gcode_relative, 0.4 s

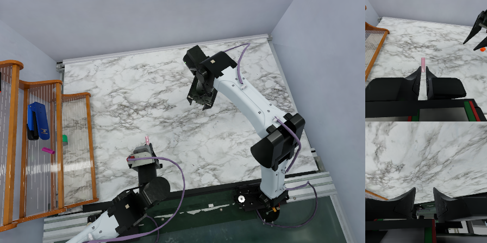R 386 -98 128, 11 2 -99, -50 -86 -8, 51. L 249 112 157, 97 3 -23, 5 -100 6, 11. Camera 149 -1 766, 27 -4 -96, -16 -99 0

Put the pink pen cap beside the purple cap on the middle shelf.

T1 G91 G1 X25.5 Y-38.6 Z-7.0 A-0.7 B-1.2 C-4.8 S52.2
T2 G91 G1 X4.4 Y43.9 Z13.0 A-0.5 B-1.0 C7.8 S0.0
